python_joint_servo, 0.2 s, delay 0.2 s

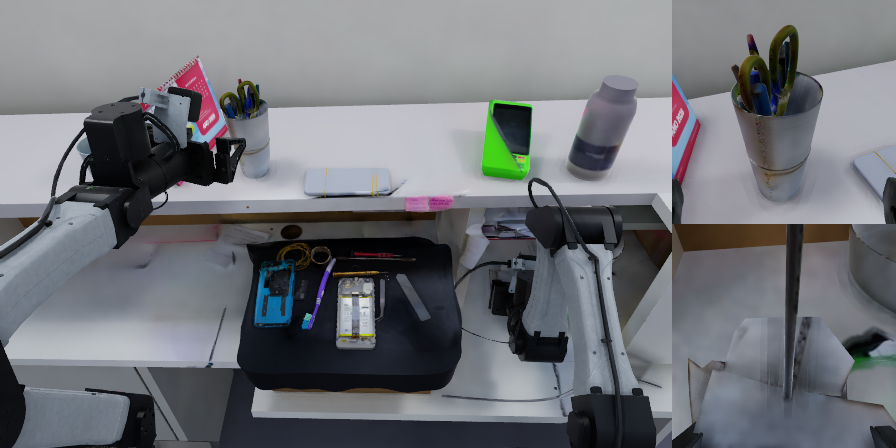R joints -1 156 45 87 6 1, 449 -340 47, 91 -13 -40, -13 -99 2, 61. L joints -6 64 49 3 15 2, 383 230 473, 92 -34 -19, -35 -94 1, 98. Camera -253 -3 872, 74 5 -67, 4 -100 -3
right.servo_j([-0.024, 2.724, 0.782, 1.522, 0.105, 0.025])
right.gripper.move(0.061)
left.servo_j([-0.101, 1.116, 0.859, 0.058, 0.255, 0.040])
left.gripper.move(0.098)

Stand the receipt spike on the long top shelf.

right.servo_j([0.101, 2.532, 0.517, 1.507, 0.401, 0.205])
right.gripper.move(0.055)
